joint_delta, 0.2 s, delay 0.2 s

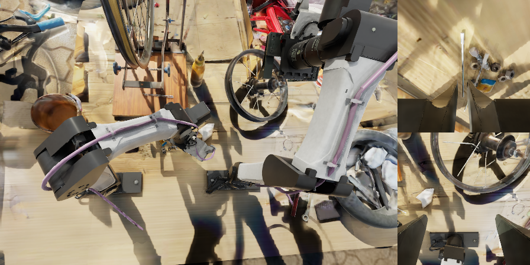R joints -12 87 114 -90 -5 -9, 275 -277 287, 48 0 -88, -2 -100 -1, 87. L joints -57 96 60 -51 7 67, 160 2 11, -7 -11 -99, -82 57 0, 11. Camera -6 0 712, 26 -13 -96, -3 -99 12

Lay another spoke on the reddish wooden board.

L501508498505498500499
